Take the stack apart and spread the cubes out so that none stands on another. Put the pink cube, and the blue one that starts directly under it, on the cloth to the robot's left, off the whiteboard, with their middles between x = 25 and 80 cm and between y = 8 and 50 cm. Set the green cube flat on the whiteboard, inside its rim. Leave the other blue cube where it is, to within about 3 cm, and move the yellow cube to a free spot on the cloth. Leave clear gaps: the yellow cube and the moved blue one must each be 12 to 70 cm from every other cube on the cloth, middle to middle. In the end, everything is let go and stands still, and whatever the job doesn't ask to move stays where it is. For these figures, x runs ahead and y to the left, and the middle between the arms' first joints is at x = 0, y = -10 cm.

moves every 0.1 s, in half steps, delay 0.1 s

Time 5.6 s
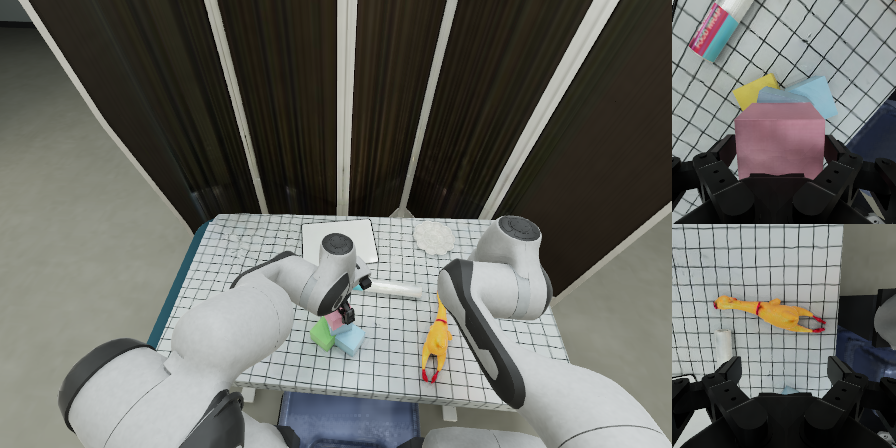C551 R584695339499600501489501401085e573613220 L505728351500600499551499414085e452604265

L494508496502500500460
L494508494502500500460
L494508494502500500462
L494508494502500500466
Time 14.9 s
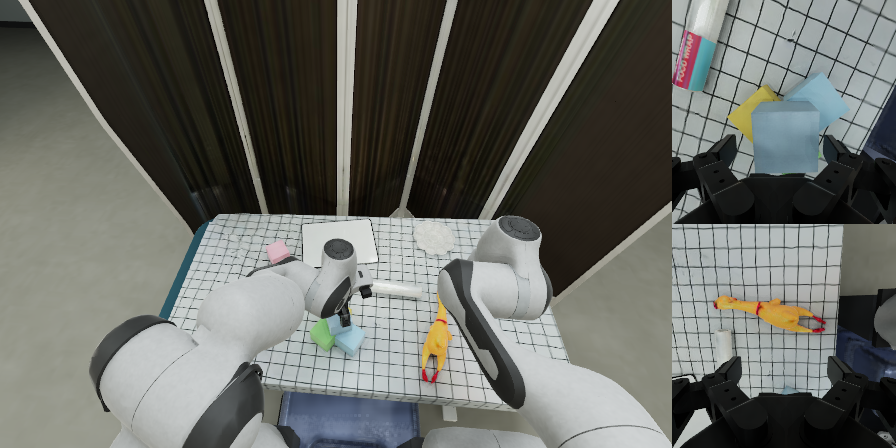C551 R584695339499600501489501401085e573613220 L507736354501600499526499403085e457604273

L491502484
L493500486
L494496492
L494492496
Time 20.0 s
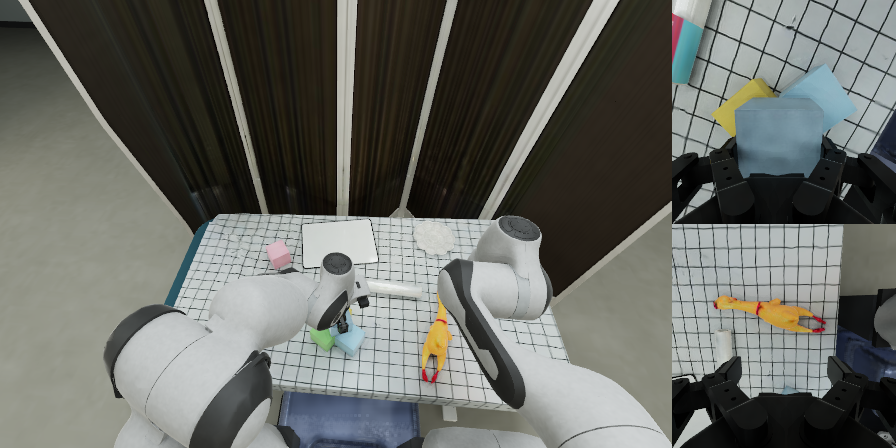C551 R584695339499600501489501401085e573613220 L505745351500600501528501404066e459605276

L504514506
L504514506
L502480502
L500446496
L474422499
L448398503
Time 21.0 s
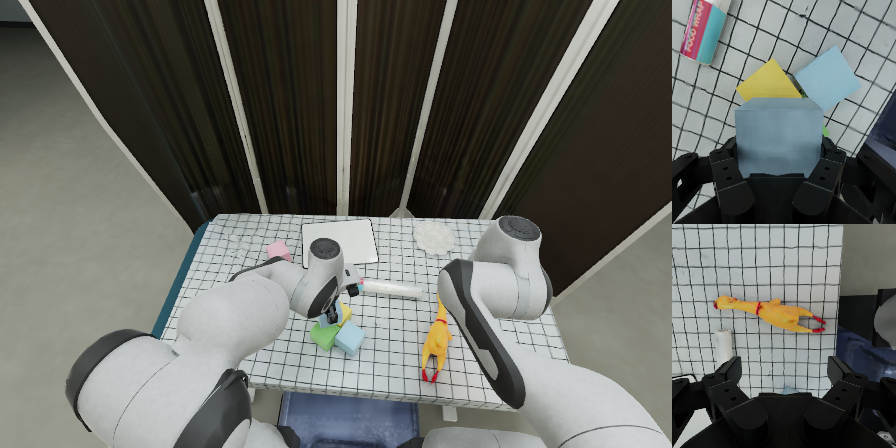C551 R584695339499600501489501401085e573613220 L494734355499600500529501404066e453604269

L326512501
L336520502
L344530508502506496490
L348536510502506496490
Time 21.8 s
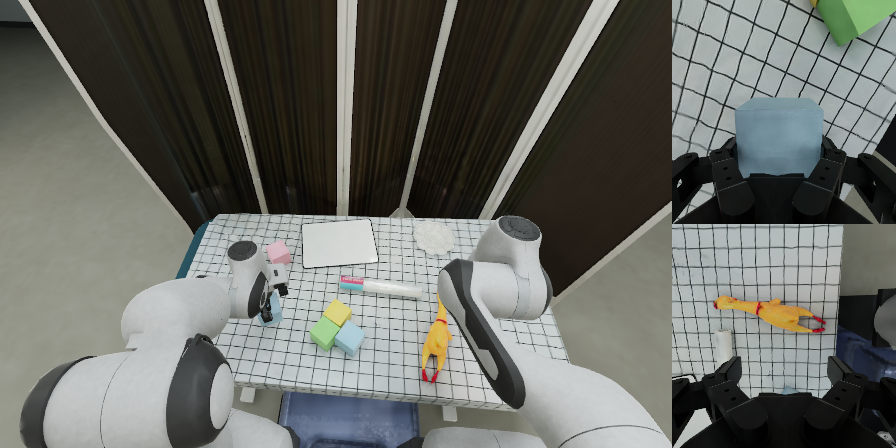C551 R584695339499600501489501401085e573613220 L447744359501600501530501405066e446604271

L446578511
L471570512
L485556513
L493544512
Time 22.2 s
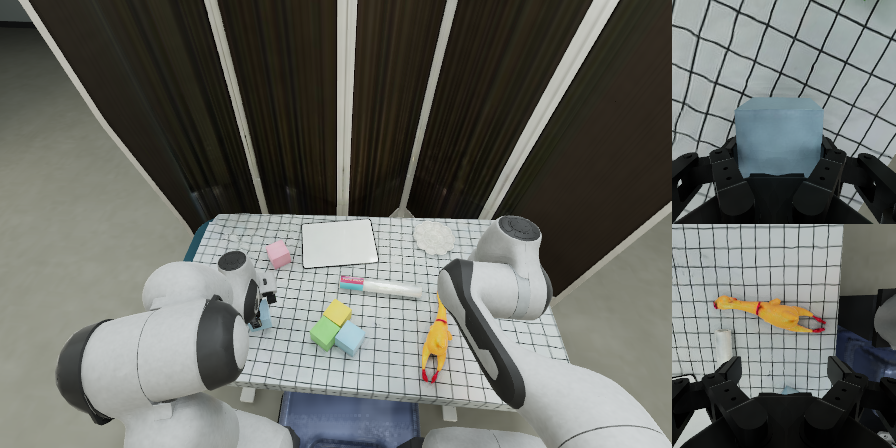C551 R584695339499600501489501401085e573613220 L438755359499600500528500404066e448606284

L499532514
L505524514
L507518514
L507514512
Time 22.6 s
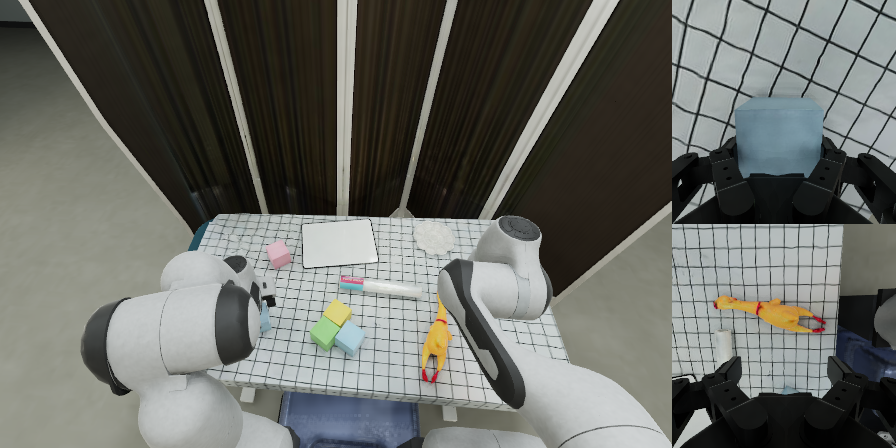C551 R584695339499600501489501401085e573613220 L437761359498600499528500404066e450608292

L505508512
L505506510
L504504508
L504504508
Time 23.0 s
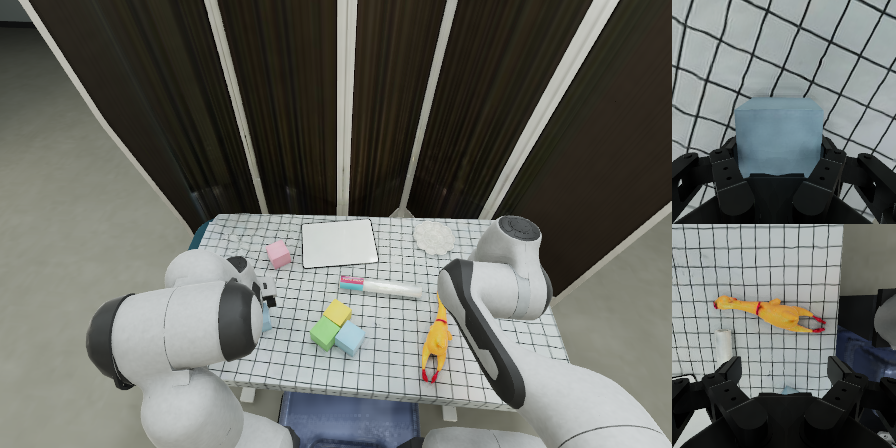C551 R584695339499600501489501401085e573613220 L437762359499600500528500404066e450608293

L504504508
L504504508
L504504508
L502504508
L500504504
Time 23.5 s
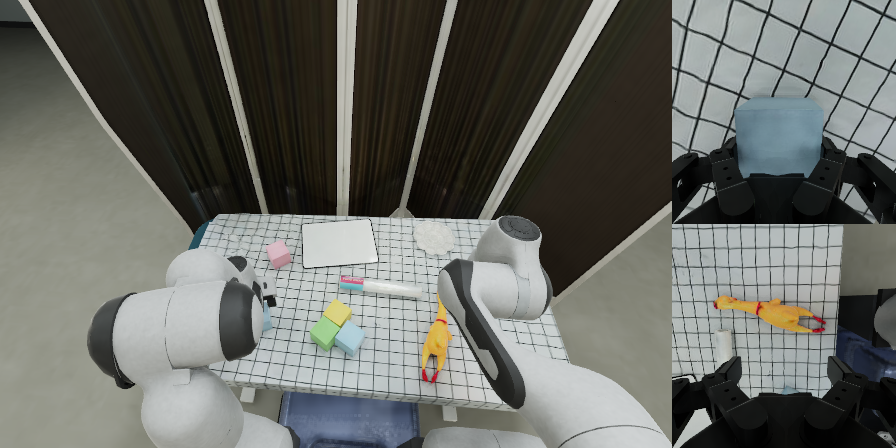C551 R584695339499600501489501401085e573613220 L437762360500600500528500404066e451609293

L498504502
L498504500
L498504500
L498502500500498500519
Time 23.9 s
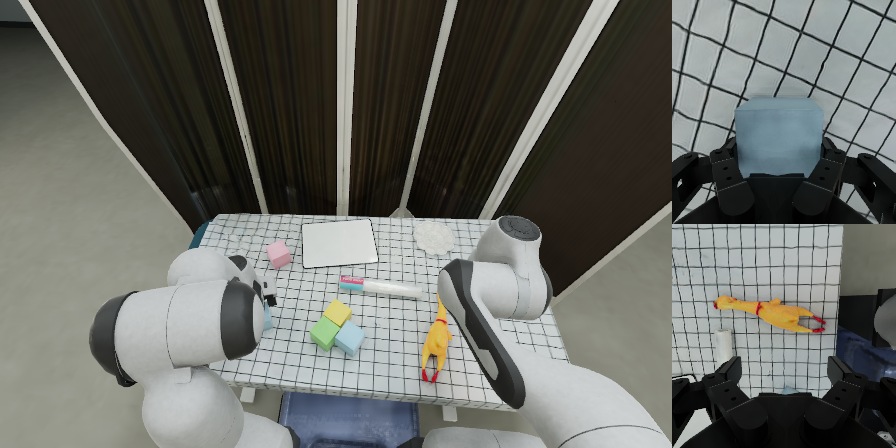C551 R584695339499600501489501401085e573613220 L438762360500600500527500404066e451609294

L498500500500498500519
L498500498500498500519
L498498498500498500515
L498478500
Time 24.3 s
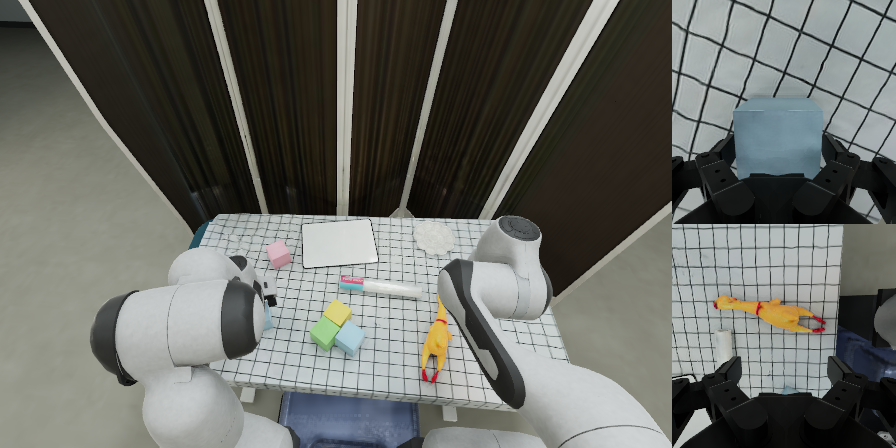C551 R584695339499600501489501401085e573613220 L438762360500600500527500404084e451609294

L498458502
L502422500
L506388494500494500500
L543368478500478498500
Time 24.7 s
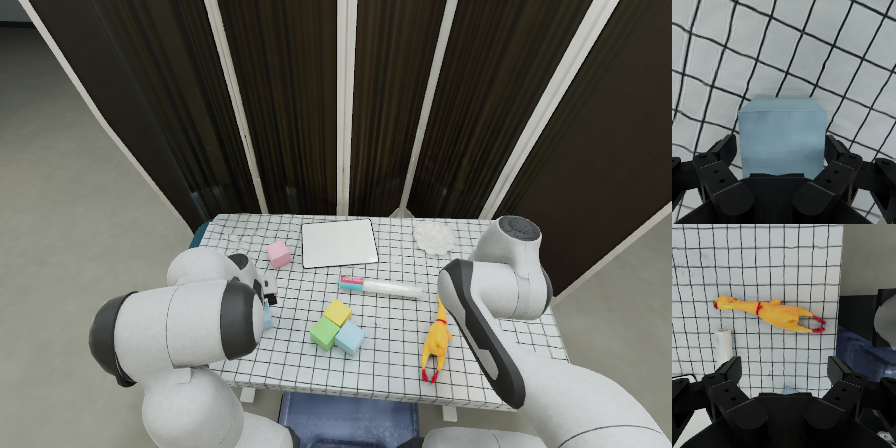C551 R584695339499600501489501401085e573613220 L438760361499600499526500403085e450608292

L578362462502464496500
L613386444504454498500
L636414429504450500500
L644448418502448502500
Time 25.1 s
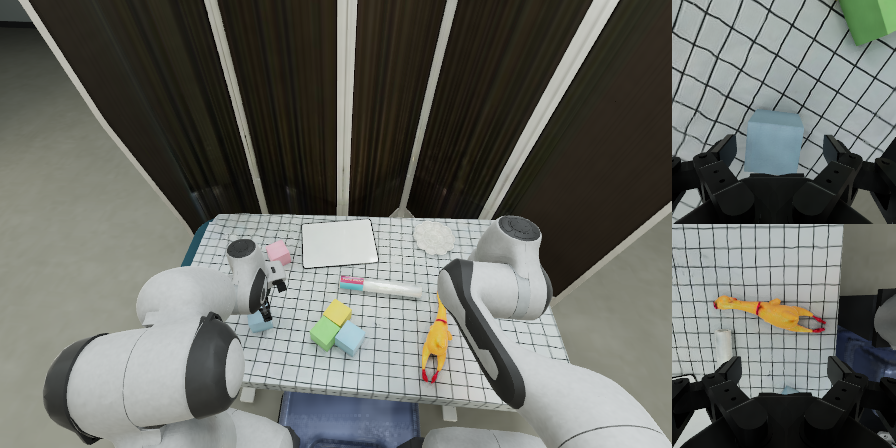C551 R584695339499600501489501401085e573613220 L449745361500600499542499409085e448605275

L644468416502448502500
L638484419500446502500
L638490423500444500500
L625502431500452498500
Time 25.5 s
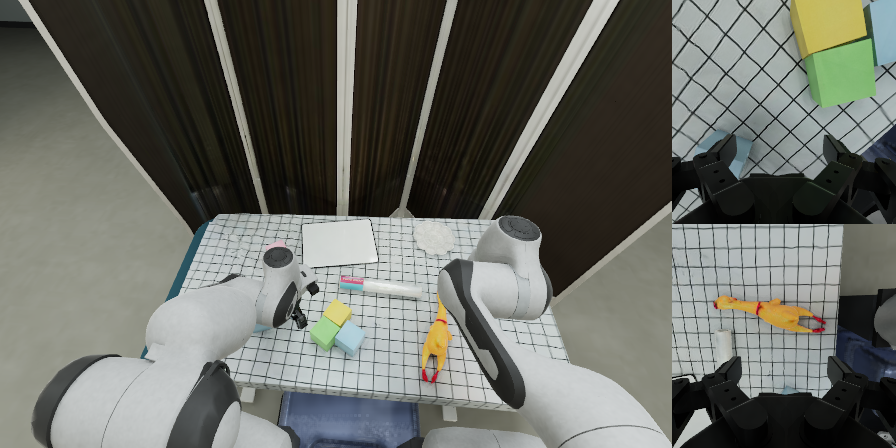C551 R584695339499600501489501401085e573613220 L473742352499600499563500422085e450604266

L611510438502458498500
L574528454502472498500
L544544470502482498500
L515554483500488500500
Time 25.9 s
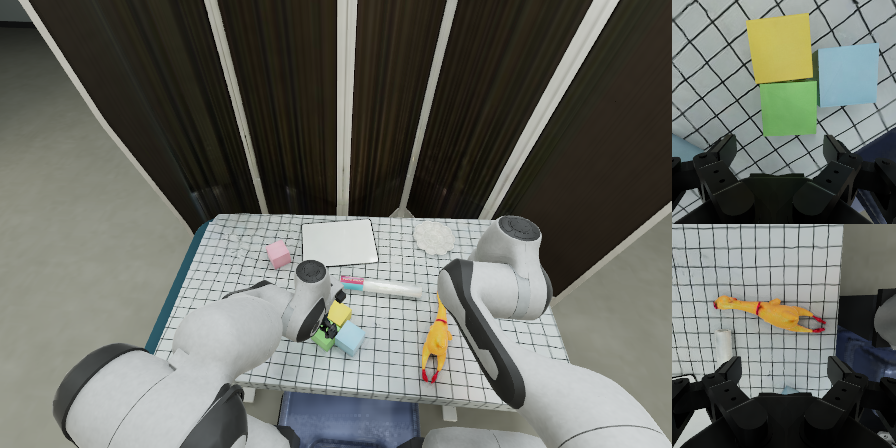C551 R584695339499600501489501401085e573613220 L490744344500600500575500434085e453604266

L499556490500490500500
L496550494500492500500
L494540494500492500500
L494524496500492500500
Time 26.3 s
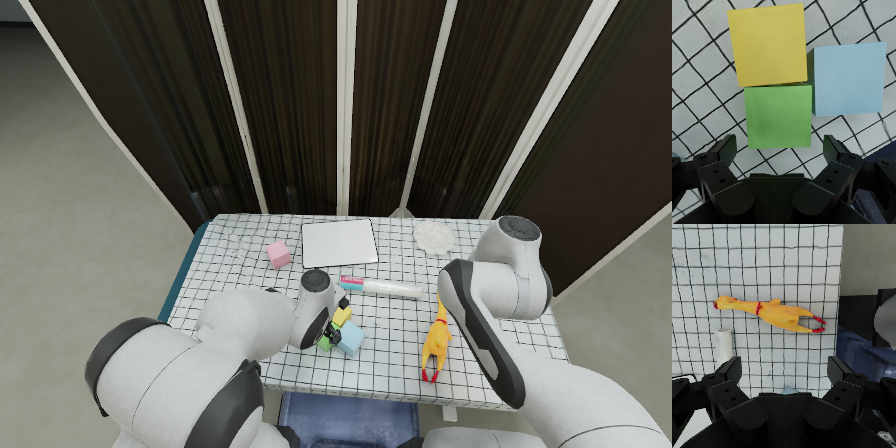C551 R584695339499600501489501401085e573613220 L492752342500600500576500435085e457604273

L494508496500494500500
L494498498502494500500
L494492500502494500500
L494490502502494500500
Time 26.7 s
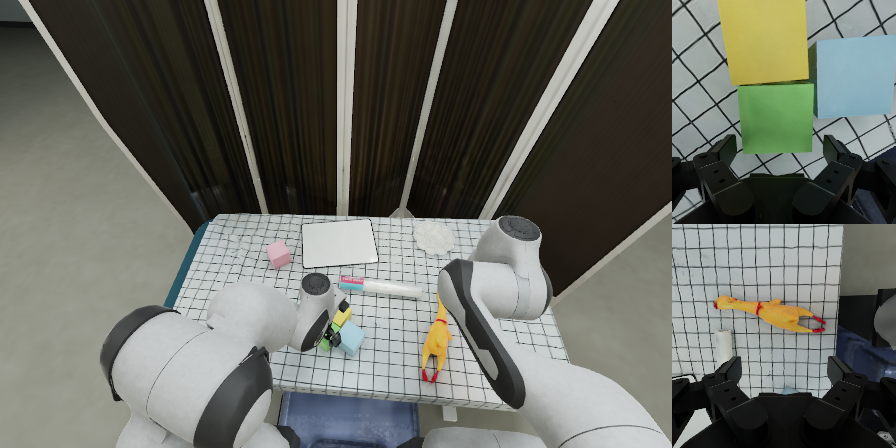C551 R584695339499600501489501401085e573613220 L492755342500600499576499435085e458605277

L494490500502494500500
L494490500502494500500
L494490500502494500500
L494490500502494500500
L494490500502494500500
L494490500502494500500
L494490500
L494490500
L494490500
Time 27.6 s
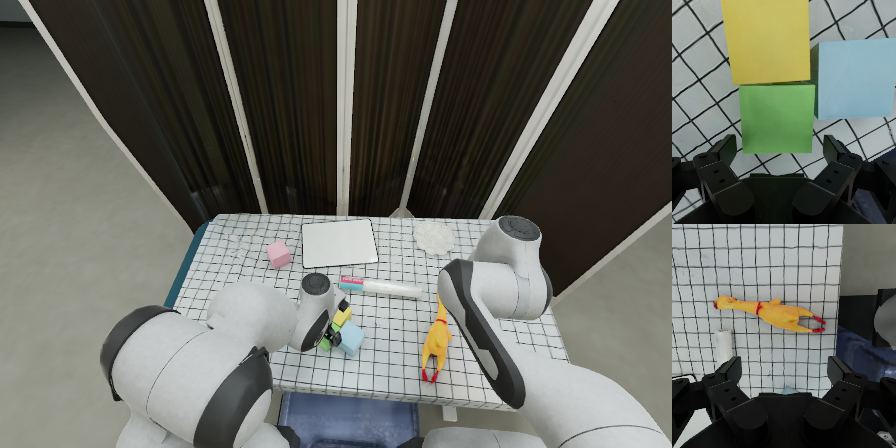C551 R584695339499600501489501401085e573613220 L492755342500600499578499437085e458605277

L494490500
L494492500
L494492500
L494496498
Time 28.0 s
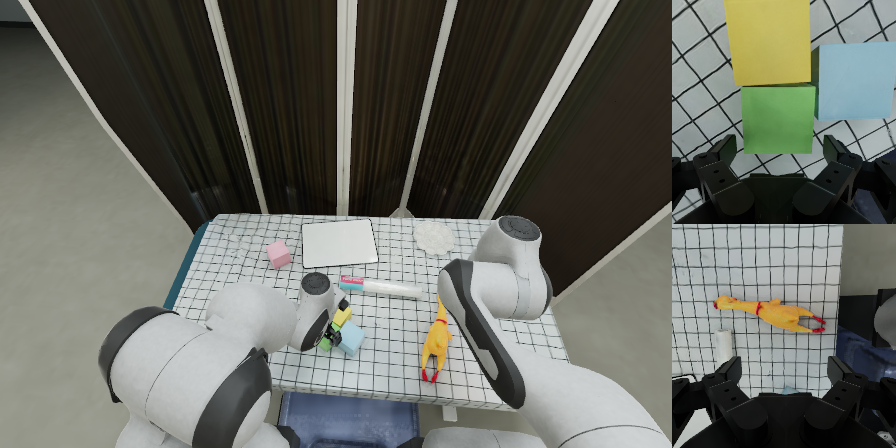C551 R584695339499600501489501401085e573613220 L492754342500600500578499437085e458605277

L494498496
L494500494
L492500494
L492500494
L494500494
L494498494
L494498494
L494500496
L494502498
L494504498
L494506498
L494510496
L496514496
L496520498
L496526498
L496536500
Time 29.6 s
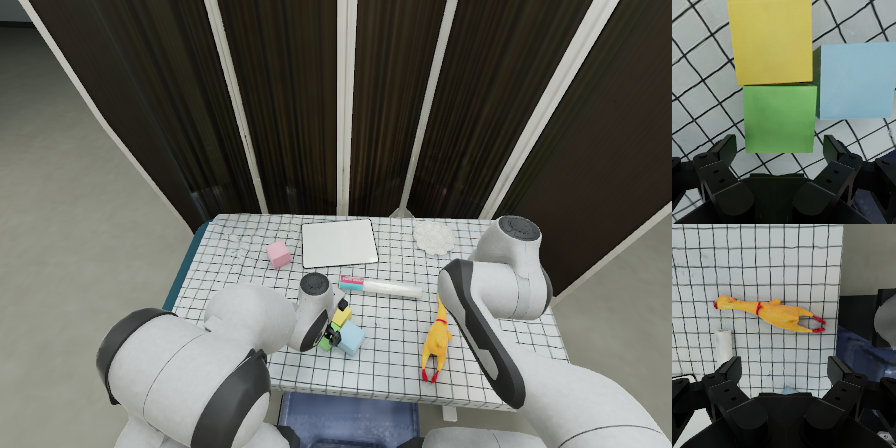C551 R584695339499600501489501401085e573613220 L492754342501600500578500438085e458605276

L496544500
L498546500
L498546500
L498544502
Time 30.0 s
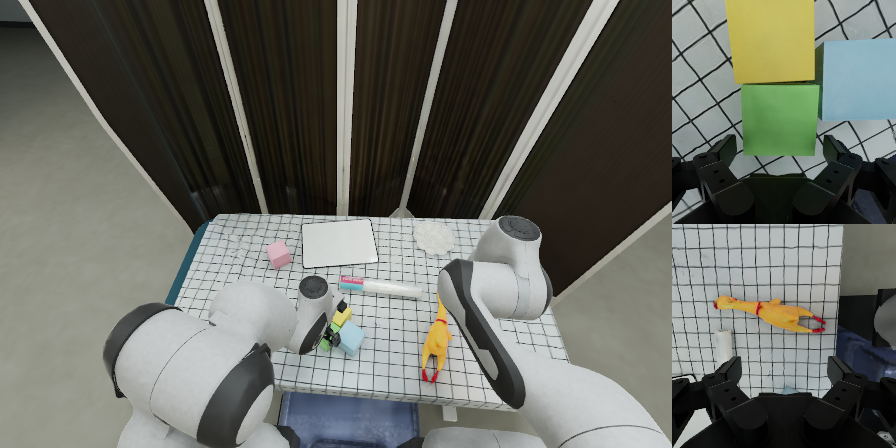C551 R584695339499600501489501401085e573613220 L491756342501600501578500438085e459605278

L500542502
L500542504
L500536504
L500532506
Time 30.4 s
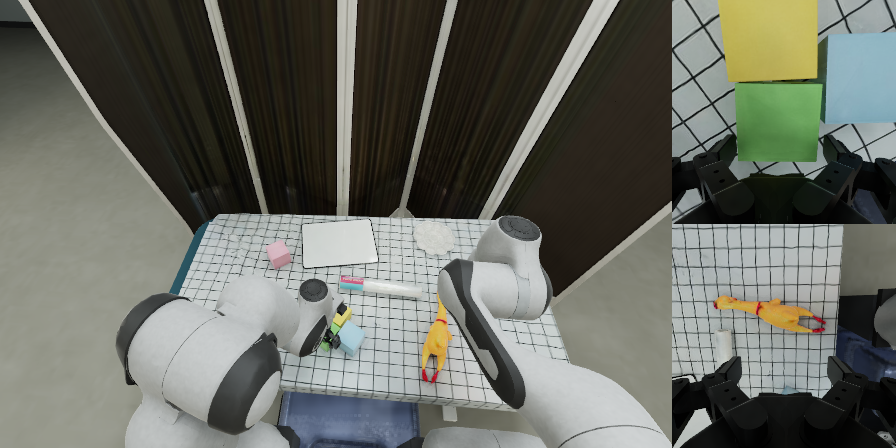C551 R584695339499600501489501401085e573613220 L491760341501600501579499438085e460606282

L500526506
L500522508498504502460
L500520508498504502460
L500520508498504502460
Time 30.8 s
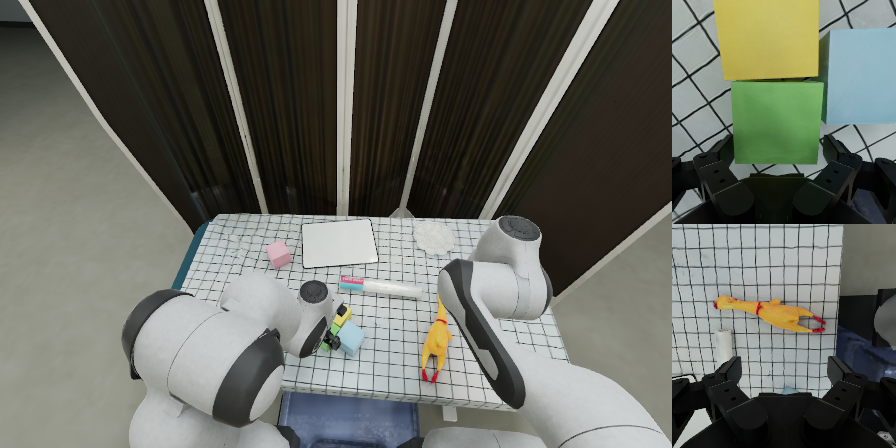C551 R584695339499600501489501401085e573613220 L491761341501600500579499439078e461606284

L500520508498504502462
L500520508498504502466
L500520508498502502467
L500520506498500502467
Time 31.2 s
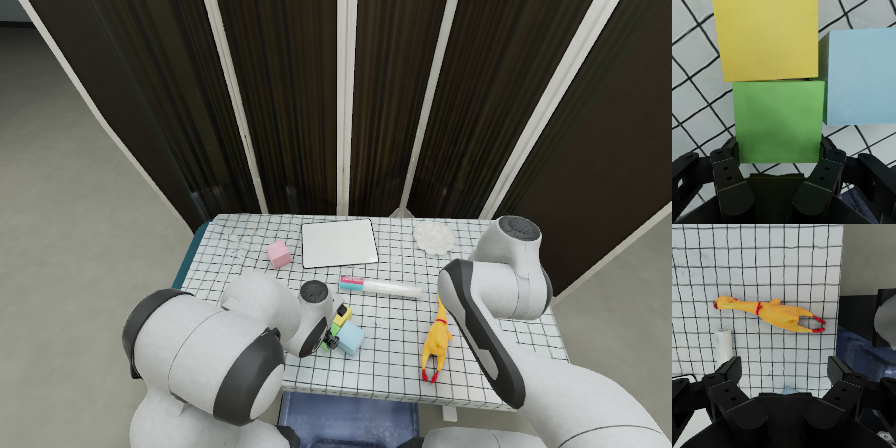C551 R584695339499600501489501401085e573613220 L491761342501600501578500437066e461607284

L500520504
L500520504
L500520504
L500520504
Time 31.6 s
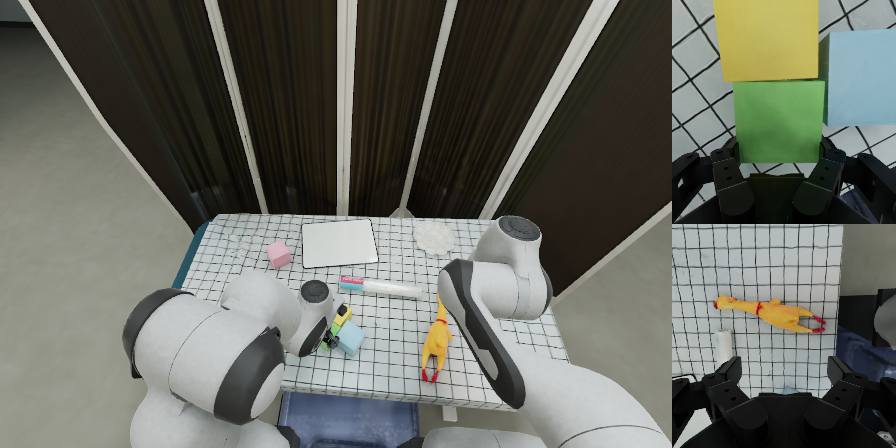C551 R584695339499600501489501401085e573613220 L491761342500600501578500437065e461606284

L500520504
L488482497
L478444491
L465408490
L459374490
L468342504
L481324511
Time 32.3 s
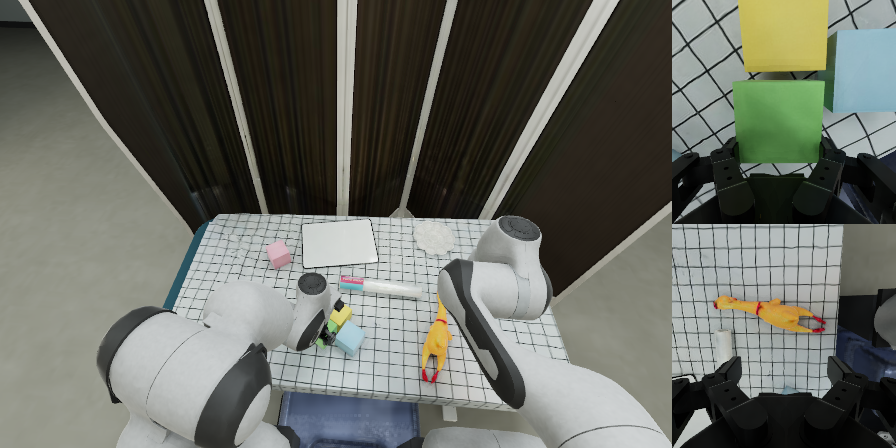C551 R584695339499600501489501401085e573613220 L488753342498600498579501439065e457605275

L496338544504504496490
L508360574502504494490
L514408609500504496490
L517452633496504496490
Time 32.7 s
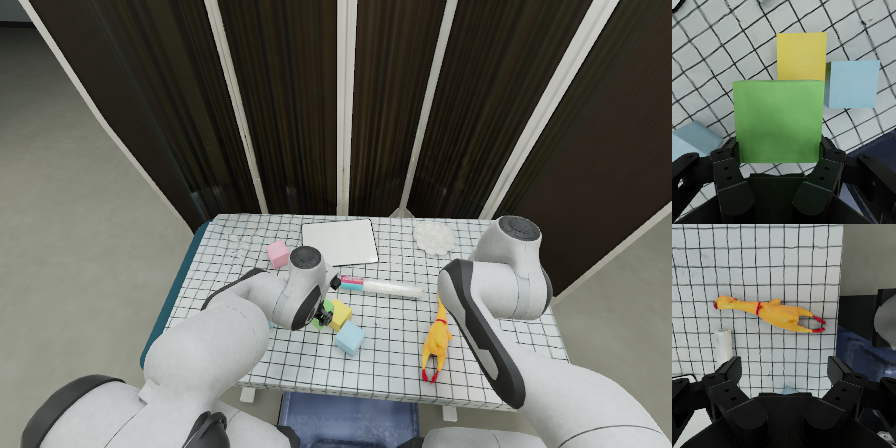C551 R584695339499600501489501401085e573613220 L486730350499600502579502439065e449604258

L520496647492506498490
L522528657490506501490
L524546663488506503490
L527550667490506503490
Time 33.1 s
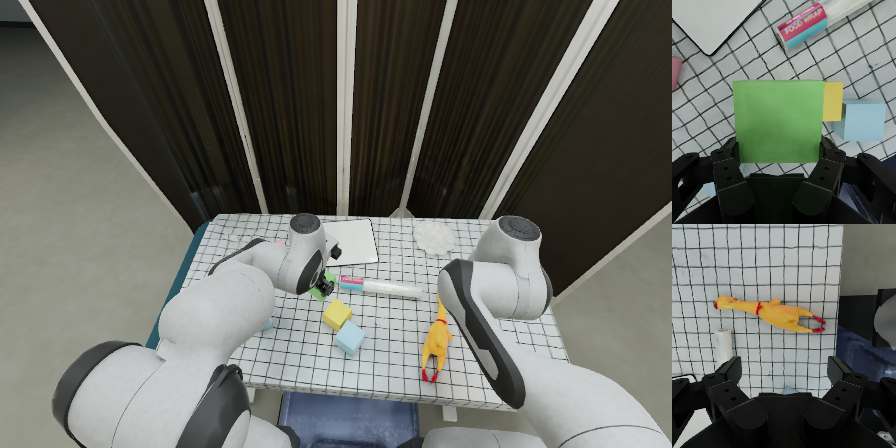C551 R584695339499600501489501401085e573613220 L488725371501600504580501440065e453604271

L527548671492508502490
L527542671494508502490
L525538667496508502490
L525536665494508502490
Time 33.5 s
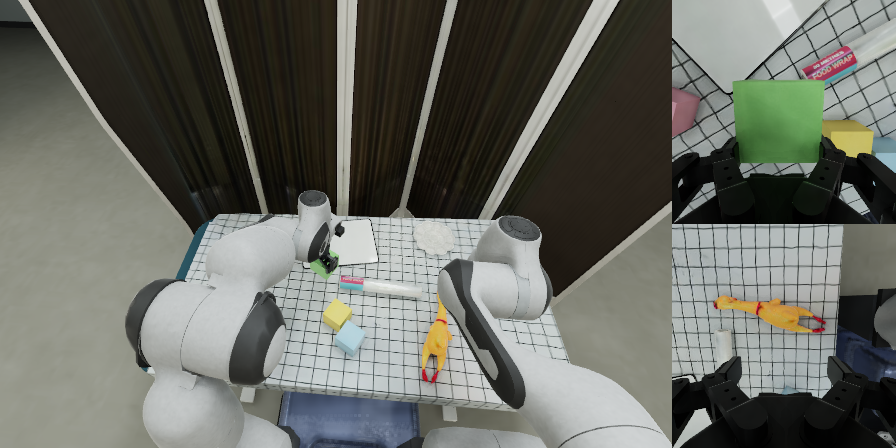C551 R584695339499600501489501401085e573613220 L490732395500600502580501440065e460610295

L526540661494508502490
L526544661494508500490
L528554657496508500490
L530562651496508500490
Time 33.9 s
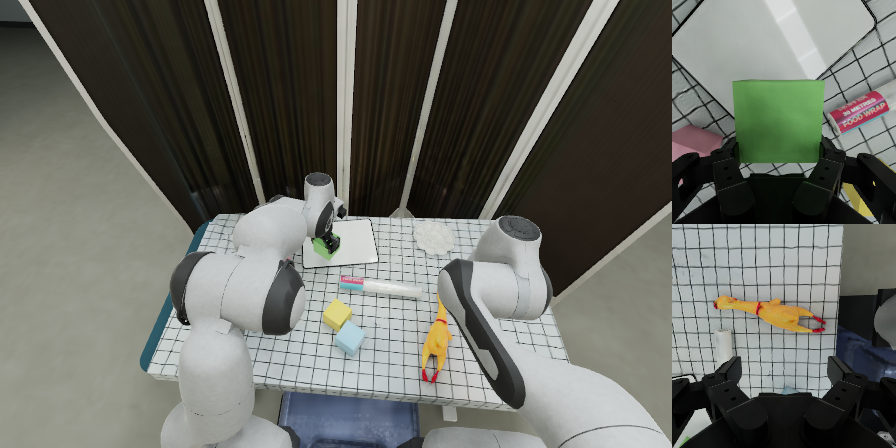C551 R584695339499600501489501401085e573613220 L492738417500600502580501440065e465621314

L528566625496508500490
L529566603496508498490
L528560571496508498490
L524552547496508498490
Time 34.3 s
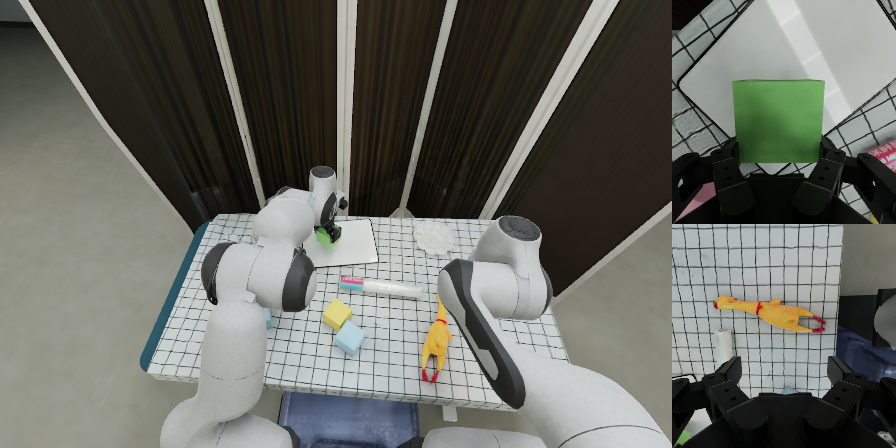C551 R584695339499600501489501401085e573613220 L493749435499600501580502440065e468636328

L521540527496508498490
L521528513496508498490
L518518507498508498490
L518510503498508498490
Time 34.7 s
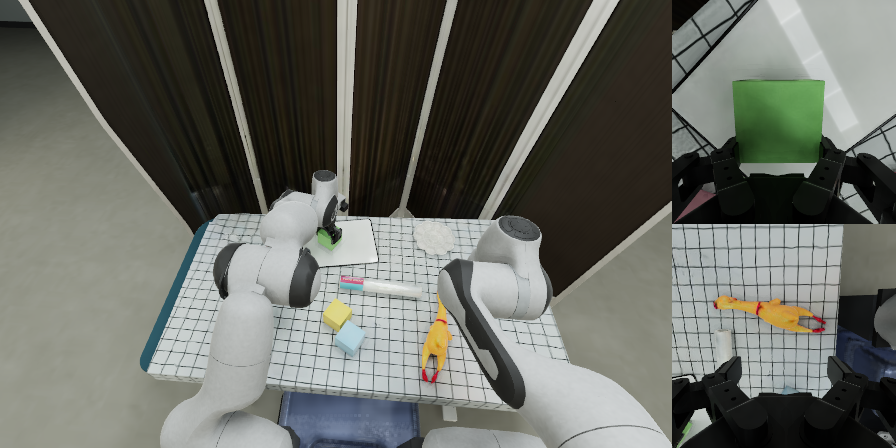C551 R584695339499600501489501401085e573613220 L494758439499600500580501440065e469644334

L518506503500508496490
L518502503500508496490
L518500505500506496490
L518498503500506496490
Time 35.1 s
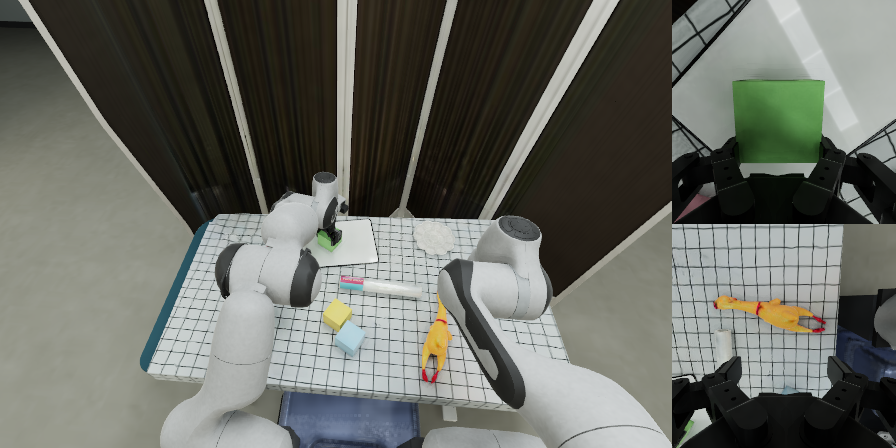C551 R584695339499600501489501401085e573613220 L494760439498600500580501440065e469645335

L518498503500506496490
L518498503500506496490
L518498503500506496490
L518498503500506496490
L518498503500506496490
L518498503
L516500501
L514498499
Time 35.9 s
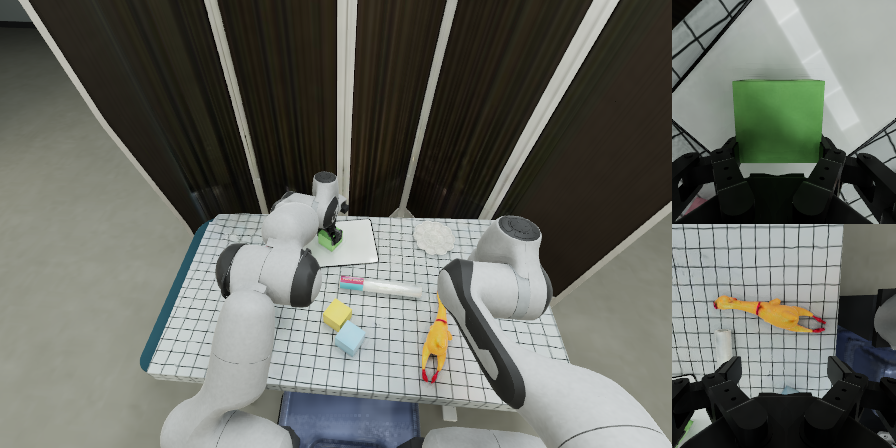C551 R584695339499600501489501401085e573613220 L494760440499600500578501438065e469646335

L512498497
L512498497
L512498497
L512498497
L512498497
L512498497
L512498497
L510498497
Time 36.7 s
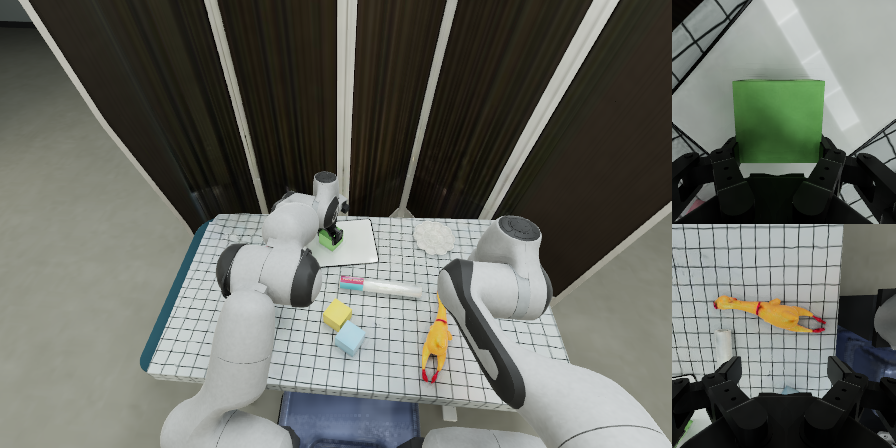C551 R584695339499600501489501401085e573613220 L495760440499600500578501437065e469646335

L506498498
hold
hold
hold
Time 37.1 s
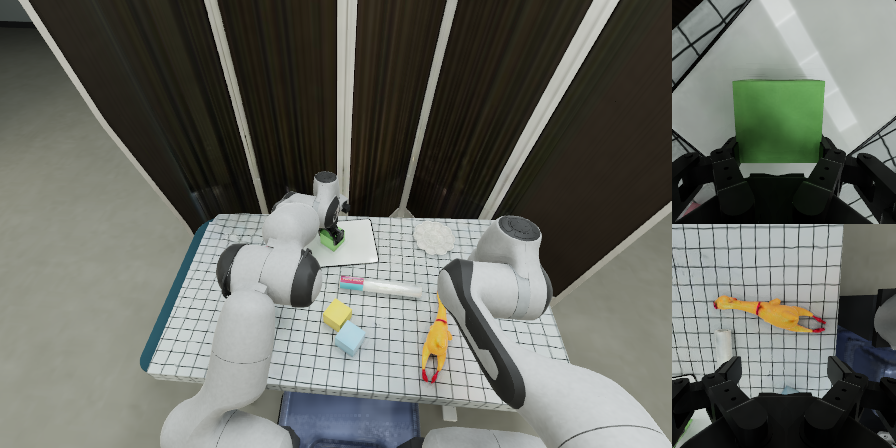C551 R584695339499600501489501401085e573613220 L496760440500600500578500437065e470646335

hold
L498498498500500502520
L498496498500500502520
L498494498500500502520
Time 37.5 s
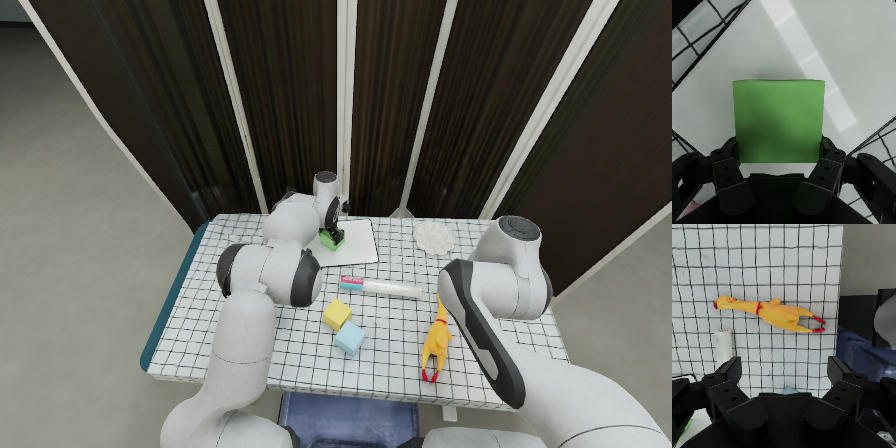C551 R584695339499600501489501401085e573613220 L496760440500600500578500437067e470646335

L496492498500500502516
L496474498
L496458498
L497424484
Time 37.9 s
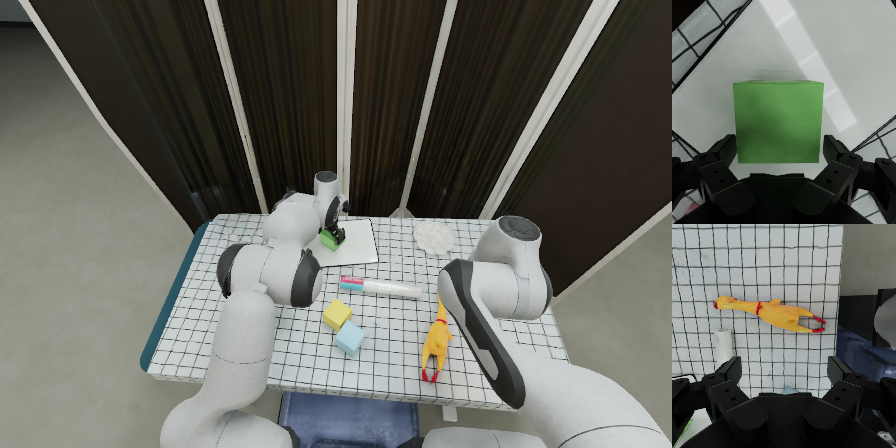C551 R584695339499600501489501401085e573613220 L497759440500600500578500437085e470646335

L496394470
L502388424
L506394380500496502500
L509422335
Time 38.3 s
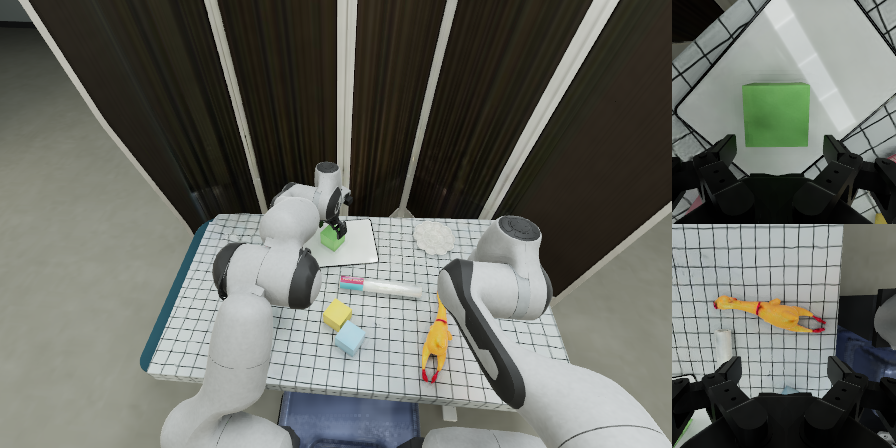C551 R584695339499600501489501401085e573613220 L499748439501600500577500436085e469640331

L510446307498492502500
L510466297500492502500
L507480295502492502500
L506486297502492502500
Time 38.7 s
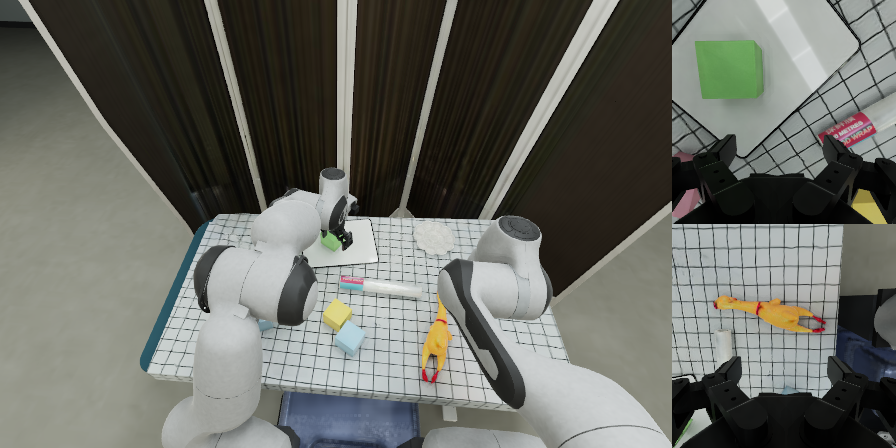C551 R584695339499600501489501401085e573613220 L503740417500600498577499437085e469625317

L506488299504492502500
L506492303504492500500
L506496305506492500500
L503510320506492502500
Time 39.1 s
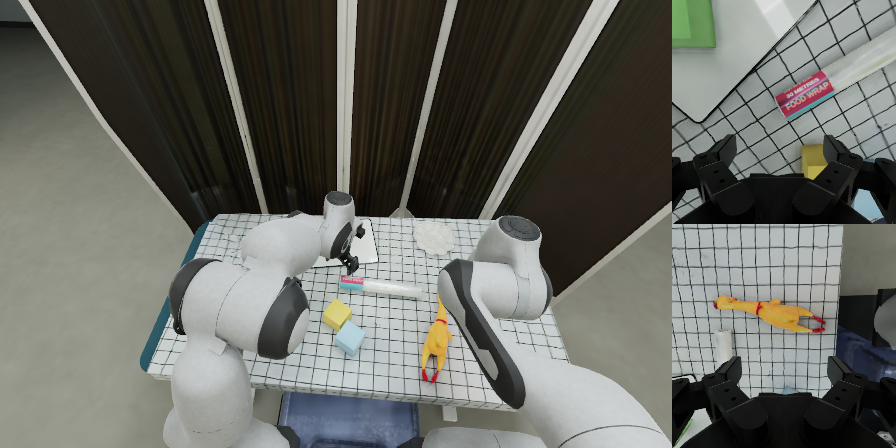C551 R584695339499600501489501401085e573613220 L507740392500600497578498438085e467614302

L501522332506492502500
L497540370506494502500
L493552406506496500500
L487554445506496500500
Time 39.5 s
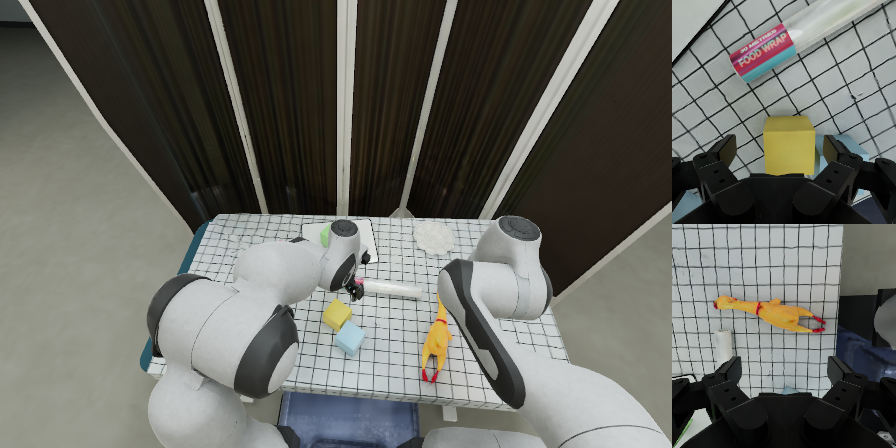C551 R584695339499600501489501401085e573613220 L509744371500600497579498439085e465609292

L486554469506496500500
L489548483506494502500
L493544488504494502500
L493534490504496502500
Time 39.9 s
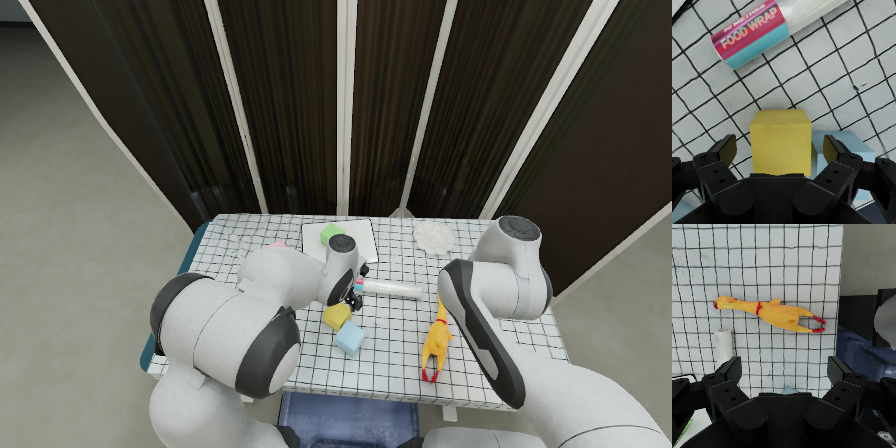C551 R584695339499600501489501401085e573613220 L508750367501600498579498439085e466610292

L494522492
L494514492
L494508492
L494506492
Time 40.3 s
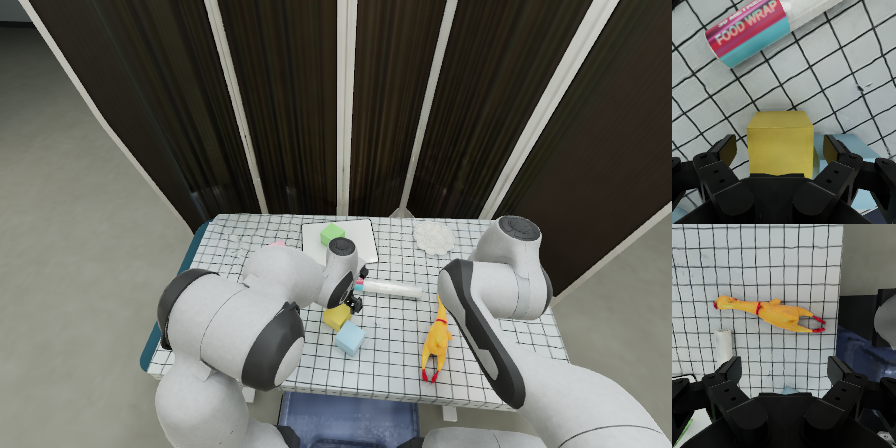C551 R584695339499600501489501401085e573613220 L508753367501600498580498439085e467611294

L494506492
L494506492
L493506490
L494504492
L496502494
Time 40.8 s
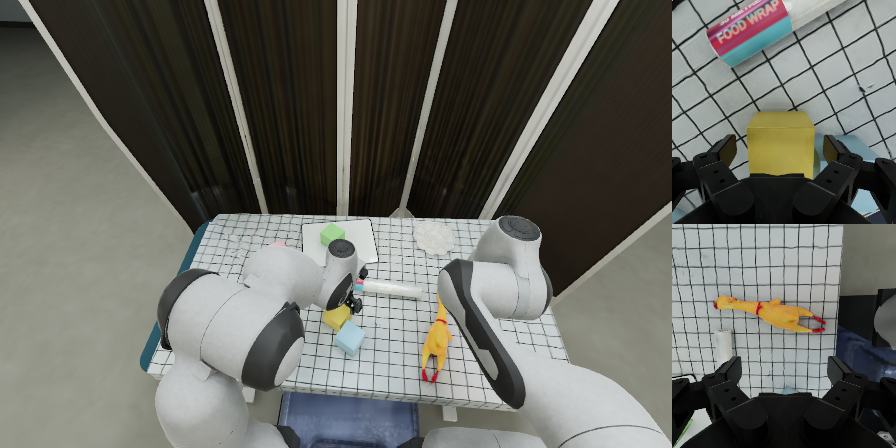C551 R584695339499600501489501401085e573613220 L508754366501600499580499440085e467611294

L498498496
hold
hold
hold
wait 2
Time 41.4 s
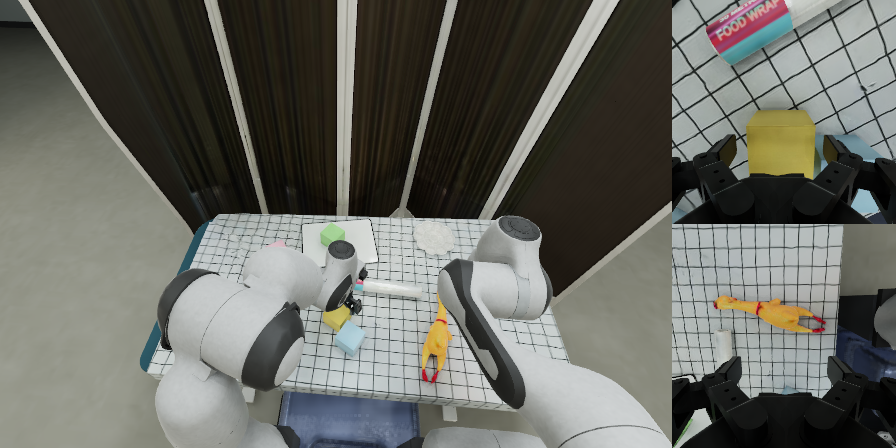C551 R584695339499600501489501401085e573613220 L508754366500600499580499441085e467611294

hold
hold
L500496498
L500496498
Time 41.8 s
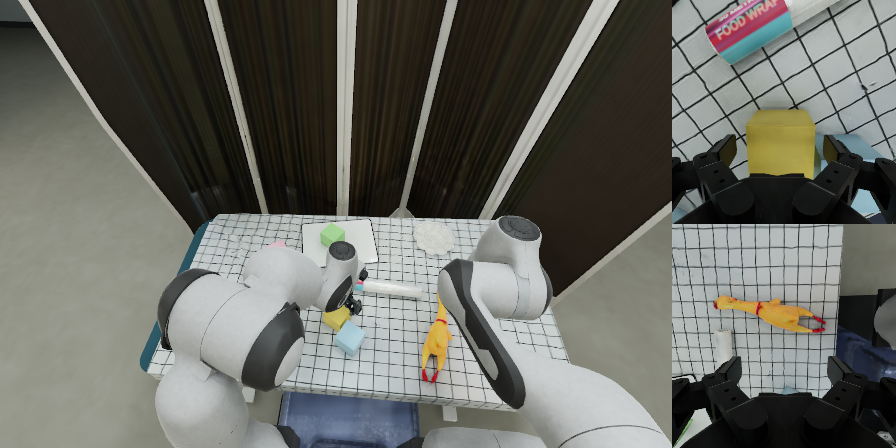C551 R584695339499600501489501401085e573613220 L508754366500600500580500440085e467611294

L500496498
L500496500
L498496500
L498496500
L498496500
L498498500
L498500498
L498502498
L498504498
L498508500
L498510500
L498516502
L500522502
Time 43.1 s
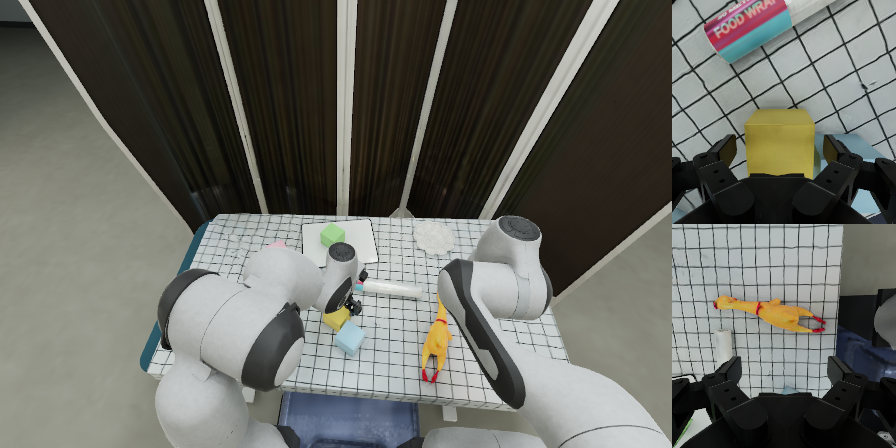C551 R584695339499600501489501401085e573613220 L508755365500600500580500440085e467611294

L500530504
L500538504
L500540506
L502542506
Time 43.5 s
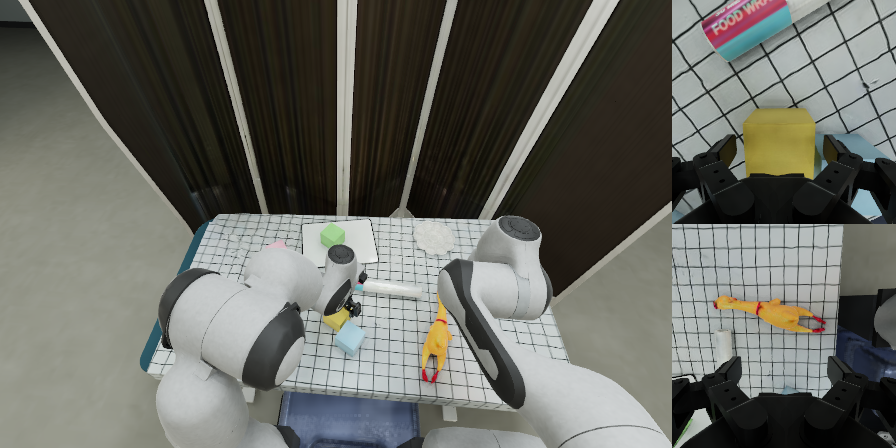C551 R584695339499600501489501401085e573613220 L507756365500600501580500440085e467611295

L502542508
L502540508
L502540508
L503534510
